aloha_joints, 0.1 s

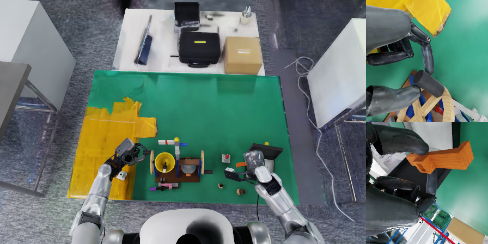R joints -12 -39 27 -106 50 36 24, 394 -323 114, 16 -21 -96, 98 13 14, 19, tips 66 134 62, 40 128 140, 26 99 68, 2 107 71, -20 113 68. L joints -26 20 -23 -62 20 -29 3, 452 182 145, -4 -98 -20, -100 3 9, 20, tips 48 -127 83, 7 -127 145, -8 -97 68, -29 -99 69, -49 -98 67. Camera 79 14 1326, 41 -2 -91, -3 -100 1
[-0.453, 0.341, -0.398, -1.074, 0.343, -0.498, 0.051, 0.20, 0.048, -0.127, 0.083, 0.007, -0.127, 0.145, -0.008, -0.097, 0.068, -0.029, -0.099, 0.069, -0.049, -0.098, 0.067, -0.215, -0.674, 0.466, -1.851, 0.871, 0.635, 0.417, 0.18, 0.066, 0.134, 0.062, 0.040, 0.128, 0.140, 0.026, 0.099, 0.068, 0.002, 0.107, 0.071, -0.020, 0.113, 0.068]

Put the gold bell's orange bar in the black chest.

[-0.453, 0.341, -0.398, -1.074, 0.343, -0.498, 0.051, 0.00, 0.048, -0.126, 0.084, 0.007, -0.126, 0.145, -0.008, -0.097, 0.068, -0.029, -0.099, 0.069, -0.049, -0.098, 0.067, -0.177, -0.646, 0.395, -1.681, 0.897, 0.505, 0.474, 0.00, 0.066, 0.134, 0.062, 0.040, 0.128, 0.140, 0.026, 0.099, 0.068, 0.002, 0.107, 0.071, -0.020, 0.113, 0.068]
